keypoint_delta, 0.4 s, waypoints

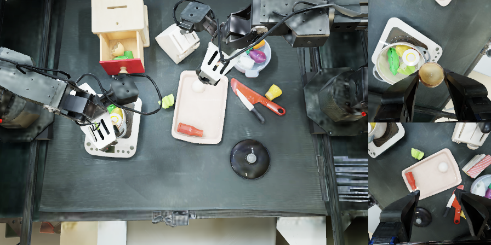R 57 600 268, -30 95 4, 53 13 84, 61. L -188 648 134, 16 99 -5, 51 -13 -85, 38. Camera 806, -1 97 22, 100 1 0

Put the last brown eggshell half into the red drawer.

R581500476532515495501494521 L488500618527497544494501495
